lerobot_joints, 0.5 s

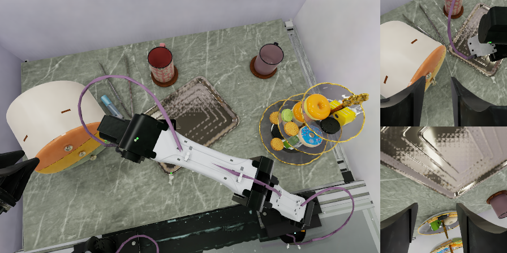R joints 57 137 141 -92 17 -21, 286 22 148, 26 -13 -96, 94 -19 28, 53. L joints 25 63 91 -69 51 35, 251 294 375, 76 -49 -42, -54 -84 0, 34. Camera 148 3 761, 25 -5 -97, -20 -98 0
{"right_j1.pos": 57.2, "right_j2.pos": 137.2, "right_j3.pos": 141.4, "right_j4.pos": -92.3, "right_j5.pos": 16.7, "right_j6.pos": -21.4, "right_grip.pos": 61, "left_j1.pos": 25.4, "left_j2.pos": 63.1, "left_j3.pos": 90.9, "left_j4.pos": -69.0, "left_j5.pos": 51.0, "left_j6.pos": 34.6, "left_grip.pos": 39}

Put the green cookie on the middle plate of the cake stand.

{"right_j1.pos": 57.8, "right_j2.pos": 138.0, "right_j3.pos": 141.4, "right_j4.pos": -92.3, "right_j5.pos": 16.7, "right_j6.pos": -20.8, "right_grip.pos": 60, "left_j1.pos": 25.4, "left_j2.pos": 63.1, "left_j3.pos": 90.9, "left_j4.pos": -69.0, "left_j5.pos": 51.0, "left_j6.pos": 34.6, "left_grip.pos": 40}
